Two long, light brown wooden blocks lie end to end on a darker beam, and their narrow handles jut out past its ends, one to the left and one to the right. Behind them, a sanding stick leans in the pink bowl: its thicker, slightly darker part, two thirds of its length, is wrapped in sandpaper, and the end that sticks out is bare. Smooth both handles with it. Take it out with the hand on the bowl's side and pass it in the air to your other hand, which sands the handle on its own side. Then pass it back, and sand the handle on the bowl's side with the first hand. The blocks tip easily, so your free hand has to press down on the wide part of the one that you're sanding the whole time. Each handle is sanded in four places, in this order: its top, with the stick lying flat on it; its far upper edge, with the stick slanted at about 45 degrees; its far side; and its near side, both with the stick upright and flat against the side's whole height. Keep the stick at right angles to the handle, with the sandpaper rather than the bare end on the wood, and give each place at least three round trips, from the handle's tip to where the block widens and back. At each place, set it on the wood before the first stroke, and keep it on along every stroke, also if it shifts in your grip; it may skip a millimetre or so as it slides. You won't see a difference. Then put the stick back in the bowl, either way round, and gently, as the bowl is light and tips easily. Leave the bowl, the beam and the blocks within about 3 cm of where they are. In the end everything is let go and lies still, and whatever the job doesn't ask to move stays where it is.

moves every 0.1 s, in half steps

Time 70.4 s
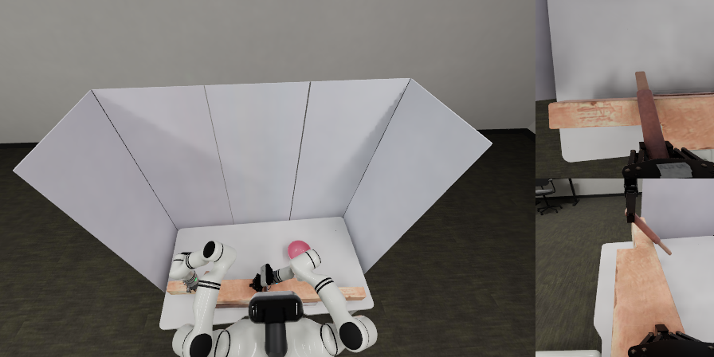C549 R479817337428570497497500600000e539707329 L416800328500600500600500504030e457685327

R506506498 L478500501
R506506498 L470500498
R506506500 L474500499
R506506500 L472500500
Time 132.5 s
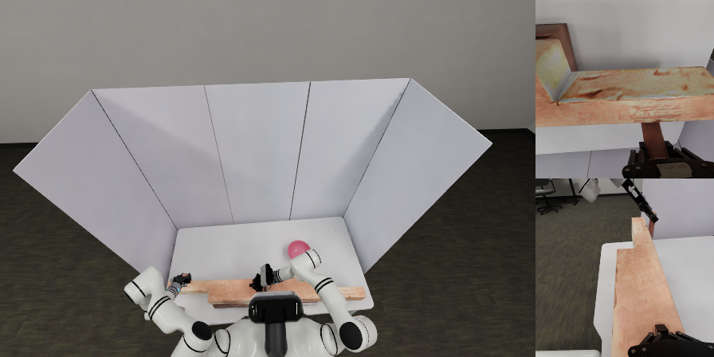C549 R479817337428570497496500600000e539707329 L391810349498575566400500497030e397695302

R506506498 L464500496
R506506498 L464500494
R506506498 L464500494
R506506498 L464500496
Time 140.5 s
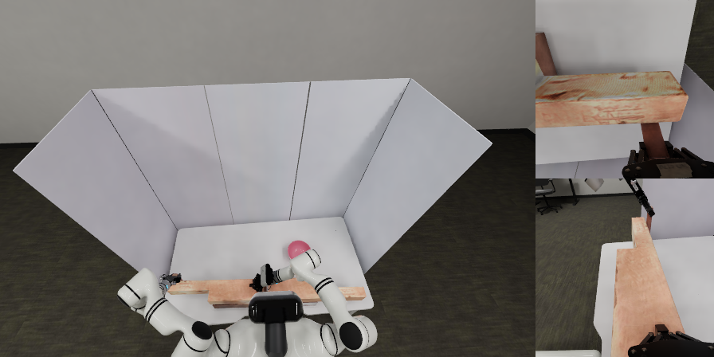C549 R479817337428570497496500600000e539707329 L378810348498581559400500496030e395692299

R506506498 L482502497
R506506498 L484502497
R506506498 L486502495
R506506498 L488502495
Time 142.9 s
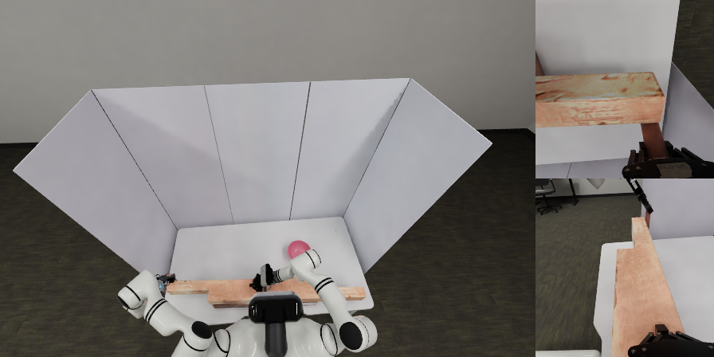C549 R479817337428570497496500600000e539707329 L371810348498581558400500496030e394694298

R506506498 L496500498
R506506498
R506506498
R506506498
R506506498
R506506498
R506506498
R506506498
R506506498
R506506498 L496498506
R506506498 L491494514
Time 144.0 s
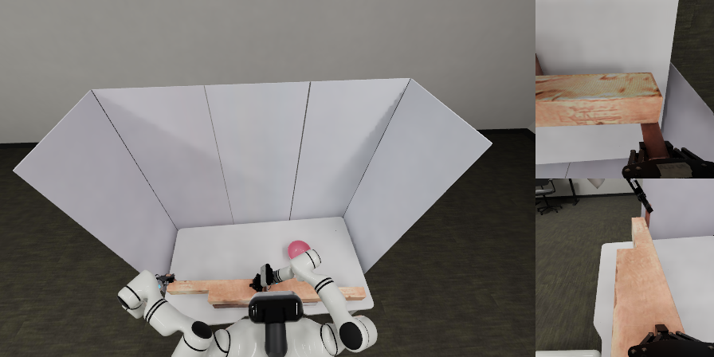C549 R479817337428570497496500600000e539707329 L369810348497581558400500495030e394694298

R506506498 L483492515
R506506498 L481492513
R506506498 L481494509
R506506498 L490498505
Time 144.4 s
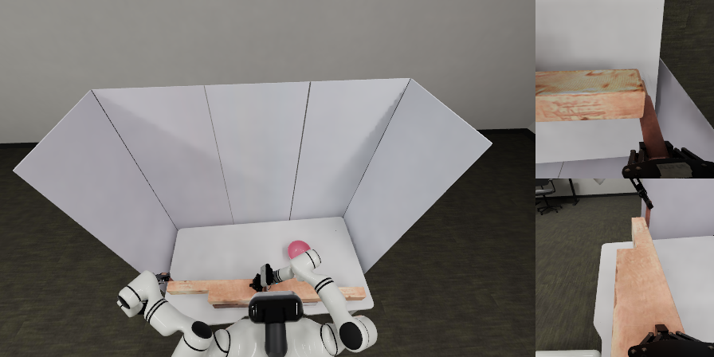C549 R479817337428570497496500600000e539707329 L364808349496582558400499495030e394695298

R506506498 L494498498
R506506498 L493498490
R506506498 L487498485502502498490
R506506498 L491498489
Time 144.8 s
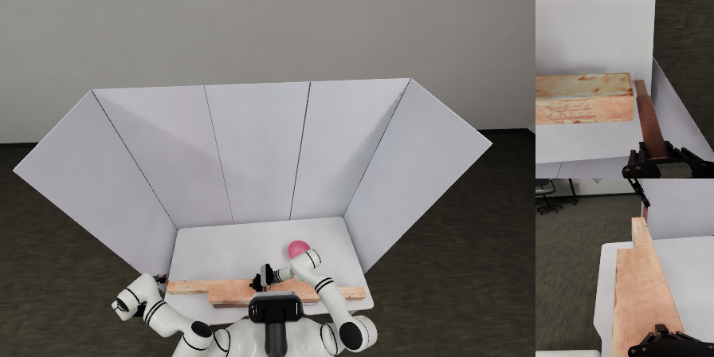C549 R479817337428570497496500600000e539707329 L360808346497581558400499496030e393697296

R506506498 L501500484504502498490
R506506498 L507500480506500498490
R506506498 L505500476506498498490
R506506498 L503498478506500498490
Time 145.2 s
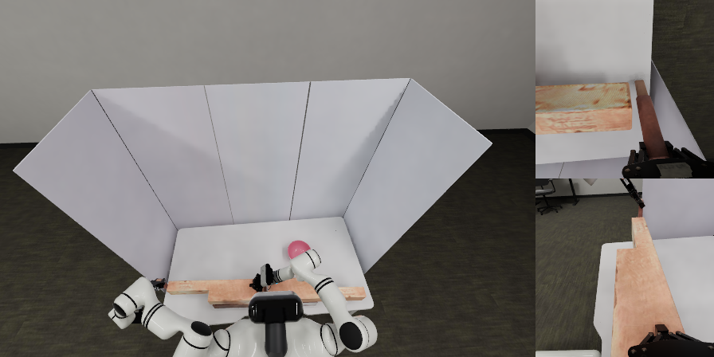C549 R479817337428570497496500600000e539707329 L360808340497580560400499496030e391697293

R506506498 L505496478506500498490
R506506498 L505496480506500498490
R506506498 L505496480506500498490
R506506498 L505496480508500500490
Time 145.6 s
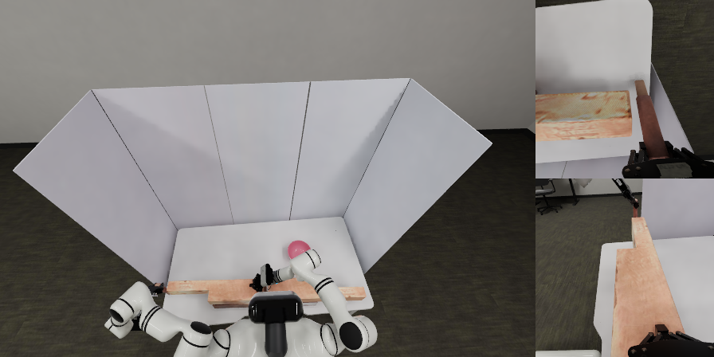C549 R479817337428570497496500600000e539707329 L360808335497578563400499497030e390698289

R506506498 L505498478508500498490
R506506498 L505498476506498498490
R506506498 L505498478506500498490
R506506498 L507496482506500498490
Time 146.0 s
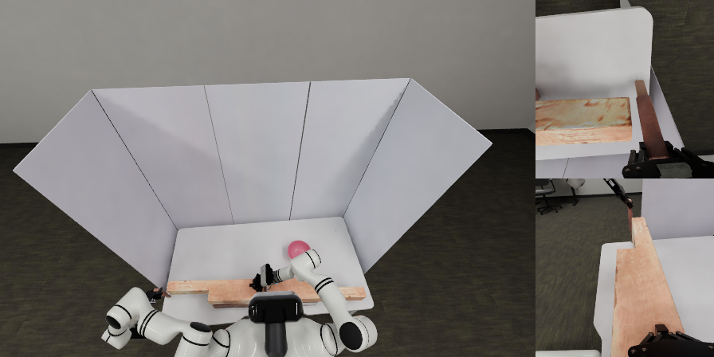C549 R479817337428570497496500600000e539707329 L360808329497576565400499497030e388700285

R506506498 L515500485
R506506498 L525500489
R506506498 L525498491
R506506498 L520498493504500498490
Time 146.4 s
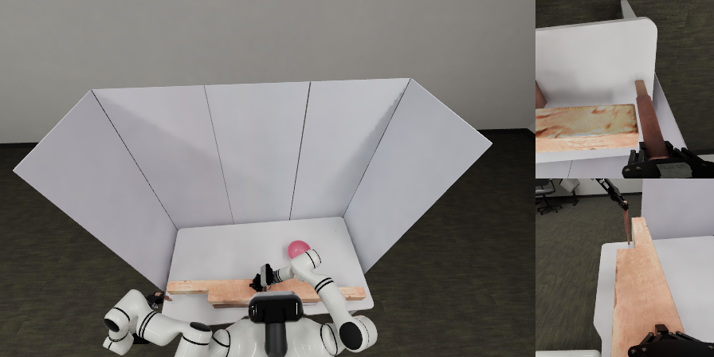C549 R479817337428570497496500600000e539707329 L364809325497576565400499497030e388699284

R506506498 L524500499
R506506498 L528502506
R506506498 L532502510
R506506498 L525500511
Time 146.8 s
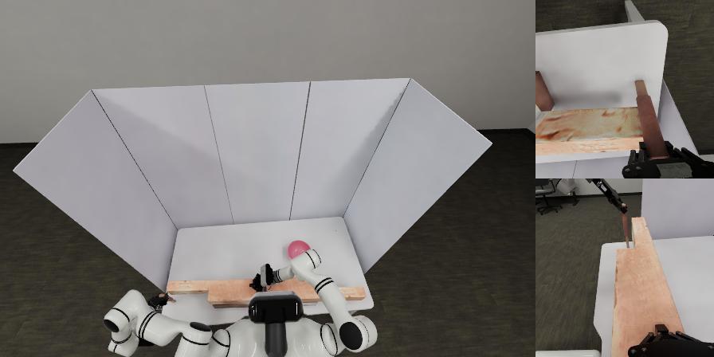C549 R479817337428570497496500600000e539707329 L369810324498575566400500497030e388699283

R506506498 L515500517
R506506498 L509500521
R506506498 L509500521
R506506498 L509500519
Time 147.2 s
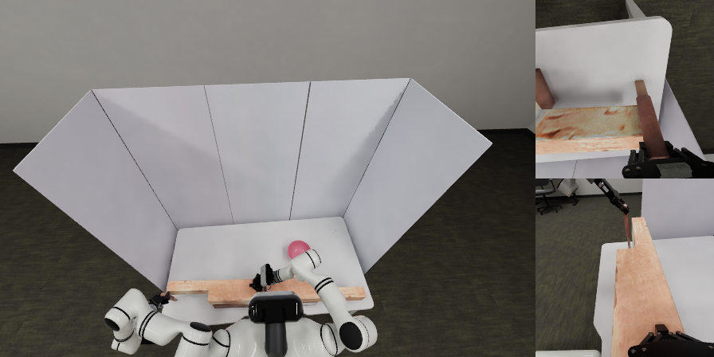C549 R479817337428570497496500600000e539707329 L370810326497575566400499497030e388699284

R506506498 L507500516
R506506498 L505498514
R506506498 L505498512
R506506498 L505498510
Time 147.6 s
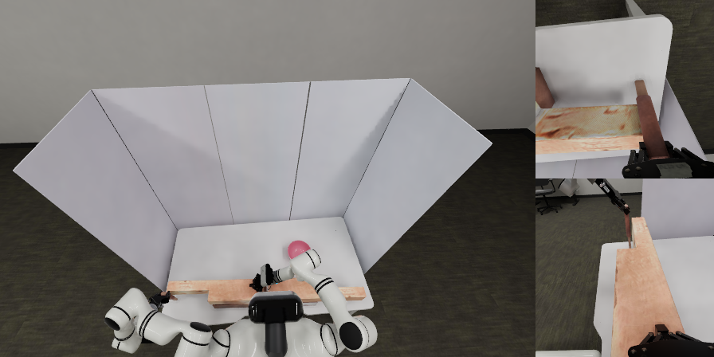C549 R479817337428570497496500600000e539707329 L370810326497575566400499497030e388699285

R506506498 L517498511
R506506498 L529498512504500498490
R506506498 L534498510
R506506498 L530496508504498500490
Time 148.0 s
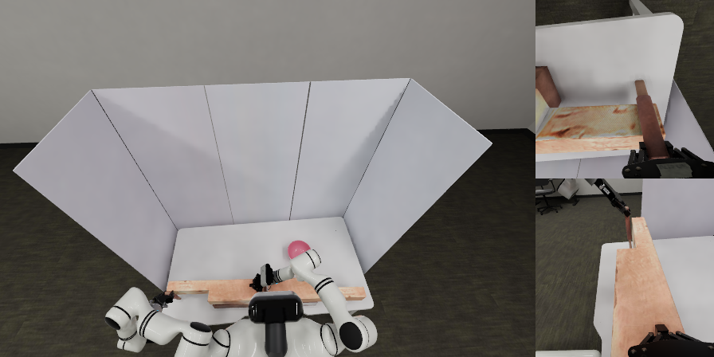C549 R479817337428570497496500600000e539707329 L375811327498575566400500497030e388699285

R506506498 L530496510
R506506498 L530496510504500498490
R506506498 L529494512
R506506498 L524494509506500500490
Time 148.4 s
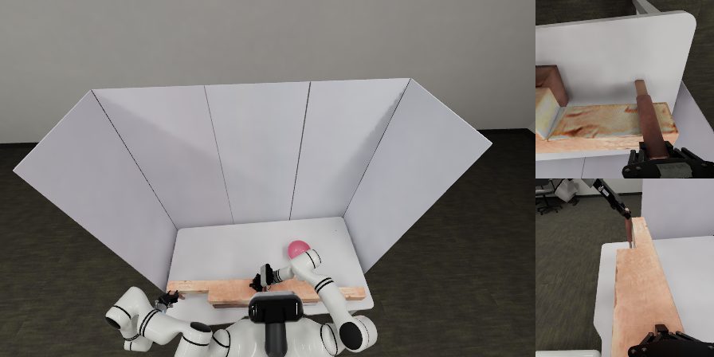C549 R479817337428570497496500600000e539707329 L381811327497574567400499497030e388699285

R506506498 L526494509
R506506498 L530496510
R506506498 L536498510
R506506498 L534498510
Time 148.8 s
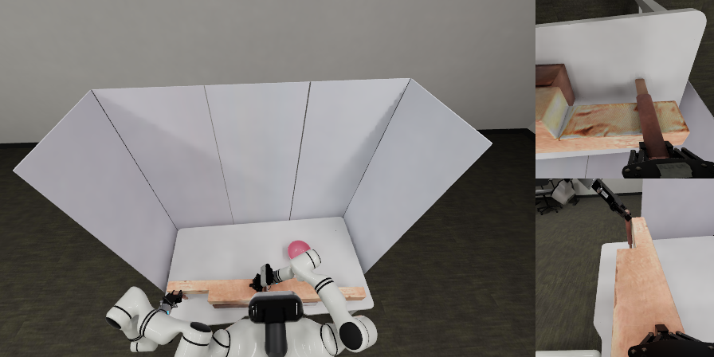C549 R479817337428570497496500600000e539707329 L386811327497573568400499497030e389699286

R506506498 L534496510
R506506498 L534496508
R506506498 L534496508
R506506498 L534498508
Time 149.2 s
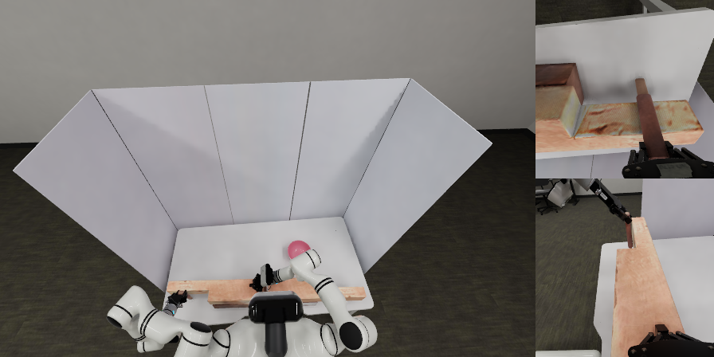C549 R479817337428570497496500600000e539707329 L392810328497573568400499497030e389700286

R506506498 L522498507
R506506498 L524498507
R506506498 L528496508504500498490
R506506498 L536498508
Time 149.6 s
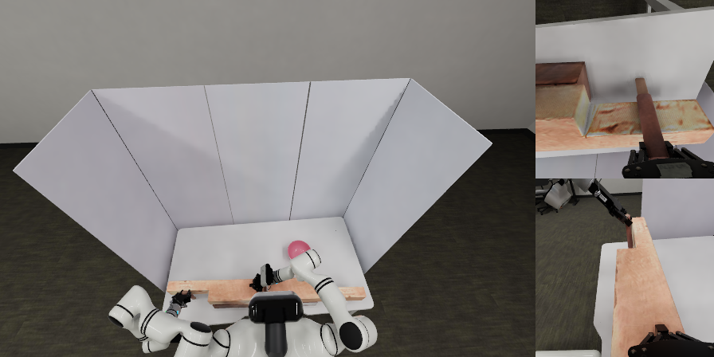C549 R479817337428570497496500600000e539707329 L397810328497572569400500497030e389701287

R506506498 L532498508
R506506498 L534498508
R506506498 L534498506
R506506498 L534498506
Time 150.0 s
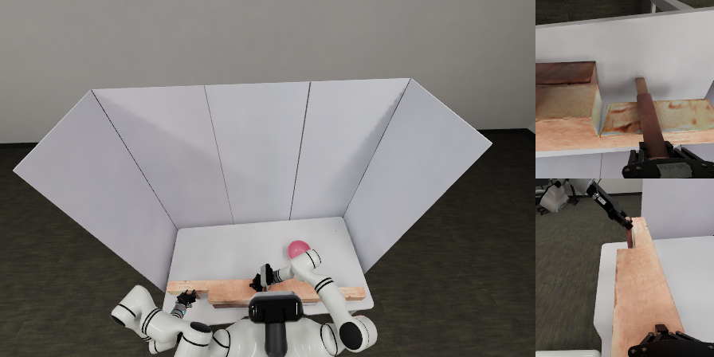C549 R479817337428570497496500600000e539707329 L403810328497572569400500497030e390703288

R506506498 L532498508
R506506498 L524498507
R506506498 L524498505
R506506498 L528496506504500500490
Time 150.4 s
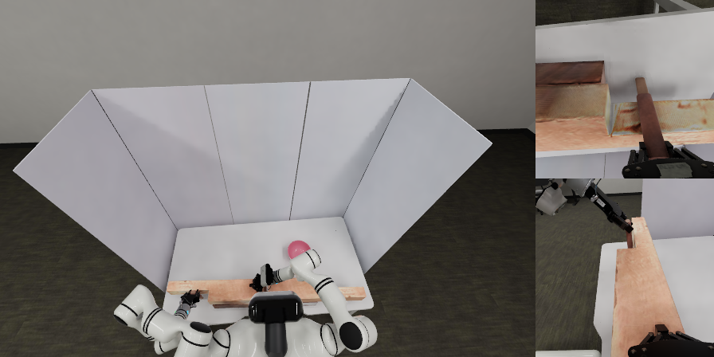C549 R479817337428570497496500600000e539707329 L408810328497572569400499497030e390705289

R506506498 L534498506
R506506498 L534498506
R506506498 L534498506
R506506498 L532498506
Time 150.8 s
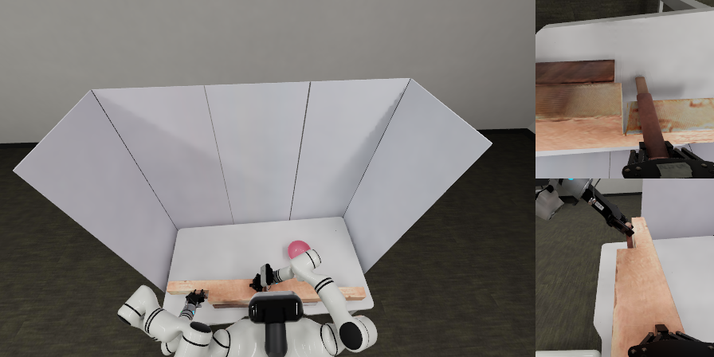C549 R479817337428570497496500600000e539707329 L414810329497571570400499497030e391709289

R506506498 L534498506
R506506498 L534498506
R506506498 L524498505
R506506498 L500498504
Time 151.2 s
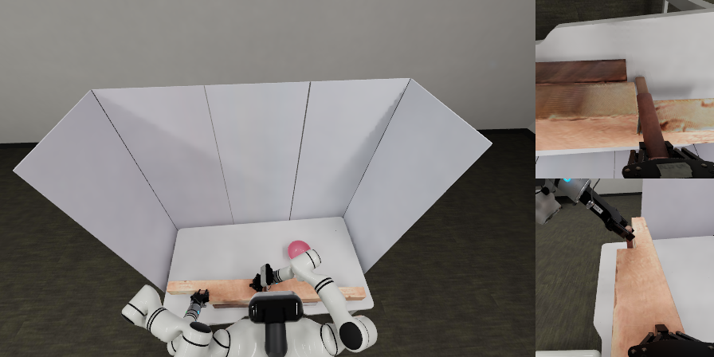C549 R479817337428570497496500600000e539707329 L419810329498571570400500496030e392711290

R506506498 L480498505
R506506498 L468498502504500502490
R506506498 L468496502
R506506498 L468496502
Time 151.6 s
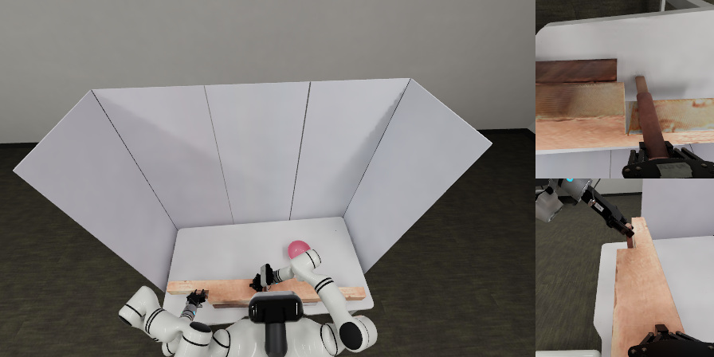C549 R479817337428570497496500600000e539707329 L413811329498571571400500496030e391710289

R506506498 L468496504
R506506498 L468496504
R506506498 L476496503504500500490
R506506498 L476496503
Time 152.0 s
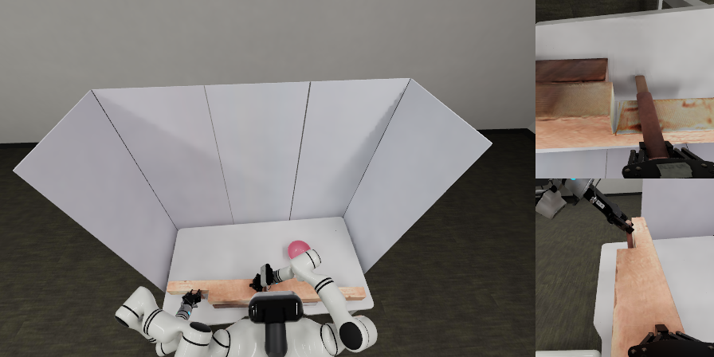C549 R479817337428570497496500600000e539707329 L408810329498570571400501496030e390707288

R506506498 L470498502
R506506498 L468498502
R506506498 L468496502
R506506498 L468496500
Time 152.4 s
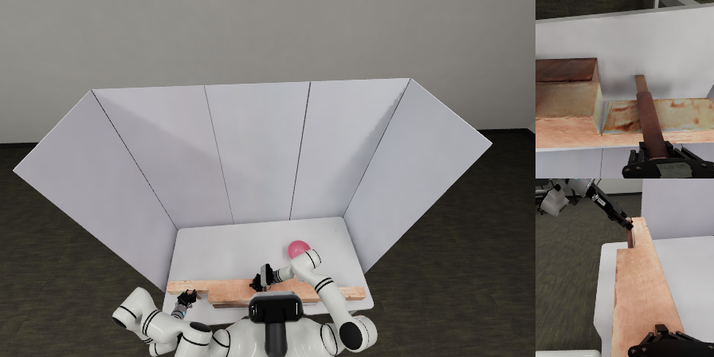C549 R479817337428570497496500600000e539707329 L402810328498570572400501496030e389705287

R506506498 L468496500
R506506498 L470498500
R506506498 L470498502
R506506498 L480498501
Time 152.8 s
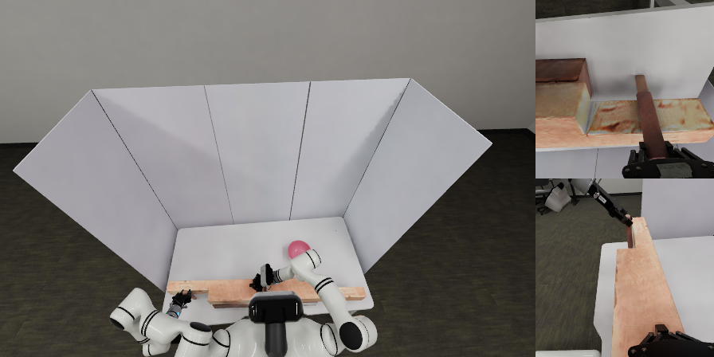C549 R479817337428570497496500600000e539707329 L396810328498569572400501496030e389704286

R506506498 L480498501
R506506498 L474498501
R506506498 L468496500502500502490
R506506498 L470496500
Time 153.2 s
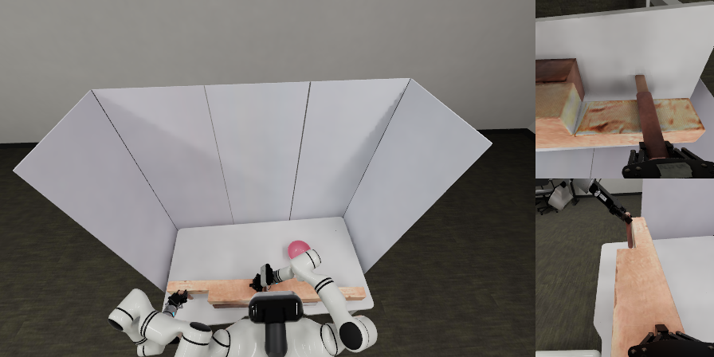C549 R479817337428570497496500600000e539707329 L391810328497569572400500496030e389703285

R506506498 L470498500
R506506498 L470498500
R506506498 L470498500
R506506498 L470498500502502500490
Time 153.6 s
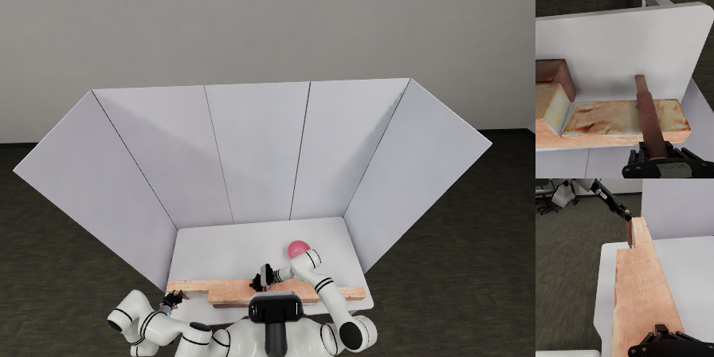C549 R479817337428570497496500600000e539707329 L385810328498569572400501496030e388703284

R506506498 L480498501
R506506498 L482498501
R506506498 L480498503
R506506498 L472498500502500502490
